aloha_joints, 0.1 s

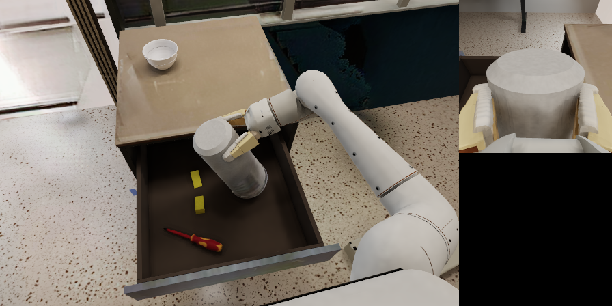R joints -15 38 39 53 38 76 -76, 604 -33 76, 5 90 -43, 100 -4 1, 109. Camera 152 48 669, 56 -13 -82, -23 -97 0
[-0.255, 0.661, 0.679, 0.922, 0.667, 1.328, -1.325, 0.63]

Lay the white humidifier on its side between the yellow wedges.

[-0.177, 0.611, 0.646, 0.986, 0.562, 1.286, -1.259, 0.40]
